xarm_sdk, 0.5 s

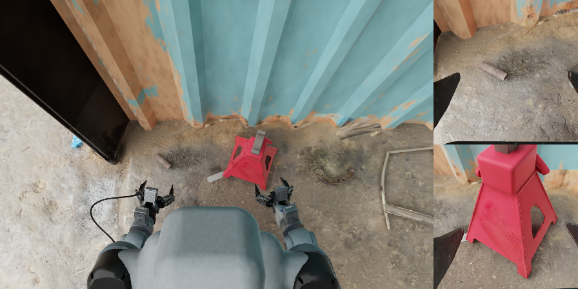R 308 -198 243, 79 25 -56, 28 -96 -2, 100. L 297 216 239, 81 -12 -58, -15 -99 -1, 101. Camera 46 -10 1537, 30 1 -95, 1 -100 0
right.set_servo_cartesian([307.8, -197.8, 243.0, -177.7, -56.0, 14.5])
right.set_gripper_position(839)
left.set_servo_cartesian([296.7, 216.0, 238.5, -179.2, -54.5, -9.2])
left.set_gripper_position(850)

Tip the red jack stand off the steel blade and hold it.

right.set_servo_cartesian([352.0, -201.7, 256.2, -175.7, -60.9, 31.9])
right.set_gripper_position(737)
